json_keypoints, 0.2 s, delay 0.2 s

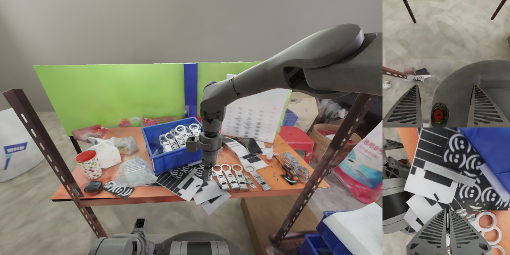R 371 -43 36, 0 1 -100, 96 -27 0, 4. L 215 224 -228, 41 0 -91, 0 -100 0, 119. Base. Camera -121 24 588, 87 1 -50, 0 -100 -1
{"right": {"points": [370.7, -43.9, 156.2, 359.5, -39.3, 36.2, 382.5, -45.9, 36.2]}, "left": {"points": [165.2, 223.7, -118.5, 214.7, 154.4, -227.9, 214.9, 293.2, -227.7]}, "base": [0.0, 0.0, 0.000]}

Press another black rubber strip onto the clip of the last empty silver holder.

{"right": {"points": [372.0, -40.1, 162.1, 362.0, -36.7, 42.1, 381.2, -42.1, 42.1]}, "left": {"points": [165.2, 223.7, -118.4, 214.8, 154.4, -227.7, 215.0, 293.2, -227.5]}}
